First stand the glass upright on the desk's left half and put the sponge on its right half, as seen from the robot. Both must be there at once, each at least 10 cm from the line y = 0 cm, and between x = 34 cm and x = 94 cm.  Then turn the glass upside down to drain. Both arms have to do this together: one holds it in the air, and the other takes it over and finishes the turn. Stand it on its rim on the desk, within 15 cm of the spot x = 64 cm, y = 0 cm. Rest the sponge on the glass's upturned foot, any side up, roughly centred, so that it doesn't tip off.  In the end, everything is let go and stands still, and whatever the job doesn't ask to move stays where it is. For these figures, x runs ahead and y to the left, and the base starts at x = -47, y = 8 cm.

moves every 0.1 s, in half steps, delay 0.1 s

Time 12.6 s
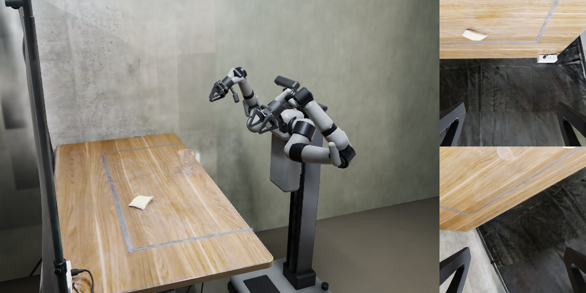C520 R485623764429565473498460408089e549656829 L530624645428564473535499406090e617647632

B519502500
B519502500
B519502500
B519501500
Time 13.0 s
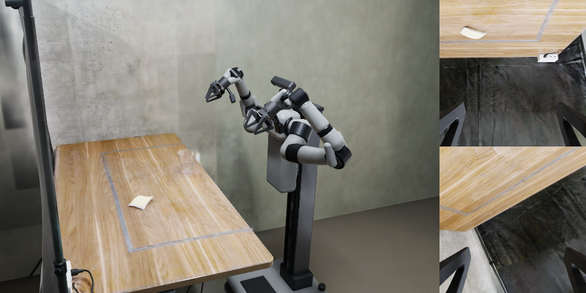C520 R480623762429565473498460408089e545656827 L526624643428564473535499406090e613647630

B519501500
B519501500
B519501500
B519502500
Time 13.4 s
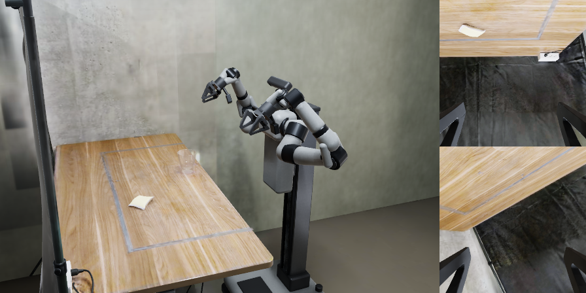C520 R475623760429565473498460408089e540656825 L521624642428564473535499406090e608647628

B519502500
B519502500
B519501500
B519501500
